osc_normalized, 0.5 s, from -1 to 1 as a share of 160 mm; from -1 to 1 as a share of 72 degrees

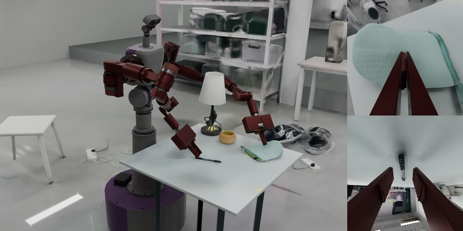R 446 -267 31, 69 -2 -72, 3 100 0, 31. L 765 -51 54, 44 -56 -71, -79 -62 0, 0. Base. Camera 912 -1850 848, -34 88 -34, 93 36 0

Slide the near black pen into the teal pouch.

[0.015, -0.012, -0.087, -0.003, -0.004, -0.003, 1.00, 0.000, 0.000, 0.000, 0.000, 0.000, 0.000, 1.00, 0.000, 0.000, 0.000]
